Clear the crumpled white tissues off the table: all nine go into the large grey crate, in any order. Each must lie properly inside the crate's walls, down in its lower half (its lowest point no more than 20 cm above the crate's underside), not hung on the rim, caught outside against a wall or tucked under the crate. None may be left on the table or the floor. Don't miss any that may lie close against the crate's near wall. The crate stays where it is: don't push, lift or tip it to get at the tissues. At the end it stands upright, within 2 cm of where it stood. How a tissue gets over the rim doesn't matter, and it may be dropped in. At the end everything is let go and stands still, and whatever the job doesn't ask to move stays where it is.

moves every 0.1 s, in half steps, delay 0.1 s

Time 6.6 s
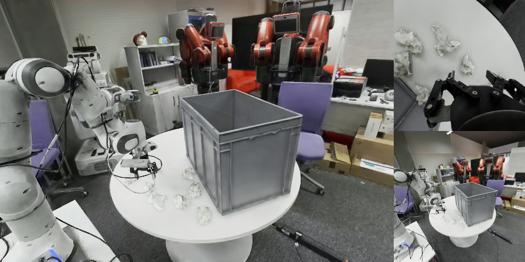C524 R418666464501600500401501512087e378514400

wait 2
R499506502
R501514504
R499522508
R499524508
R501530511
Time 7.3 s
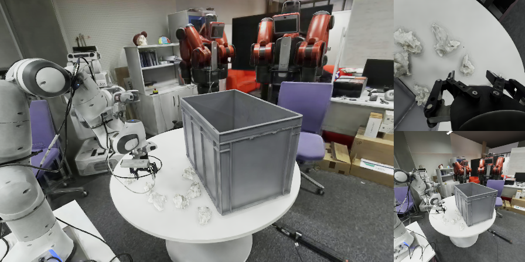C524 R418667464500600500401500512087e379514401

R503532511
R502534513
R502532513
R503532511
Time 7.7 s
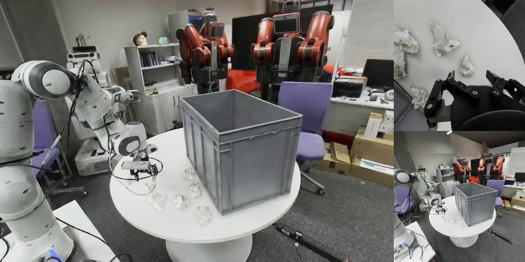C524 R418670464500600499401500511087e381516403

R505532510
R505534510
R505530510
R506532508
